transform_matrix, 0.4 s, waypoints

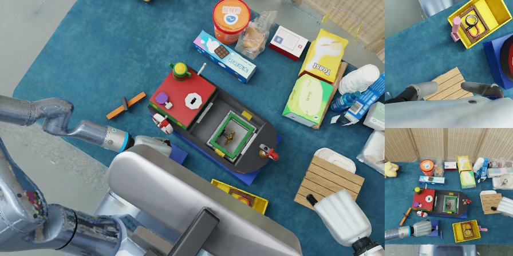R 343 -277 240, -16 6 -99, 36 93 0, 36, tips -15 100 119, -28 132 136, -31 81 85, -49 78 81, -63 79 64. L 229 154 77, -9 3 -100, 8 -100 -3, 28, tips 17 98 118, 36 124 135, 29 80 71, 47 78 67, 63 84 55. Camera 216 14 1083, 14 10 -99, 58 -82 0
right matrix: -0.921 0.357 -0.159 0.343 0.352 0.934 0.055 -0.277 0.168 -0.005 -0.986 0.240; gripper: 0.036; thumb: -0.015 0.100 0.119; index: -0.028 0.132 0.136; middle: -0.031 0.081 0.085; ring: -0.049 0.078 0.081; little: -0.063 0.079 0.064
left matrix: 0.993 0.079 -0.091 0.229 0.082 -0.996 0.026 0.154 -0.088 -0.033 -0.996 0.077; gripper: 0.028; thumb: 0.017 0.098 0.118; index: 0.036 0.124 0.135; middle: 0.029 0.080 0.071; ring: 0.047 0.078 0.067; little: 0.063 0.084 0.055

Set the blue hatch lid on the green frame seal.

right gripper: 0.042
left matrix: 0.993 0.073 -0.090 0.230 0.075 -0.997 0.028 0.153 -0.087 -0.034 -0.996 0.048; gripper: 0.027; thumb: 0.016 0.098 0.118; index: 0.036 0.123 0.134
